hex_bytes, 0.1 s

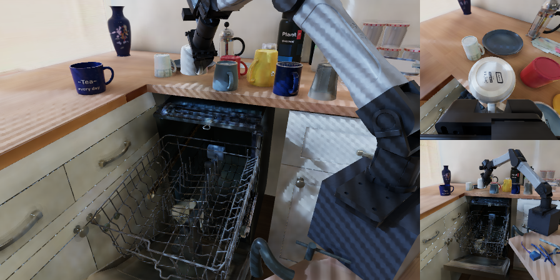R -35 194 861, -24 67 70, 94 -2 33, 13. Camera 261, 0 47 88, 100 0 0

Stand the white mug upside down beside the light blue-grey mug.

8118047EF7F680F803FFF
